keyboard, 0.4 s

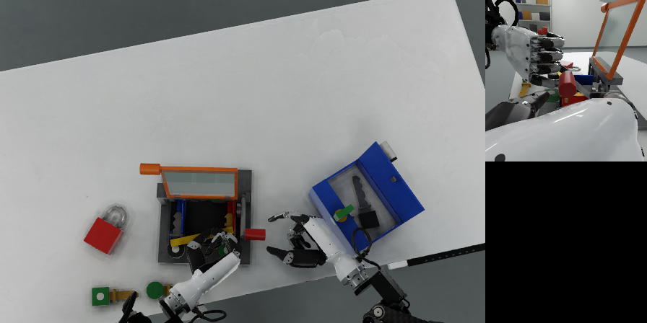R 55 1184 159, -99 9 5, 5 -3 100, 48, tips -18 111 203, -17 180 219, -32 110 174, -53 115 167, -72 125 156. L -54 1202 170, -7 51 86, 100 5 4, 15, tips 30 117 189, 33 169 199, 39 126 148, 60 131 142, 81 134 135. Camera 1276, 0 97 25, 100 0 0

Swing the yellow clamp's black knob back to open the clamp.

R> z5 L> a14 w15 x15
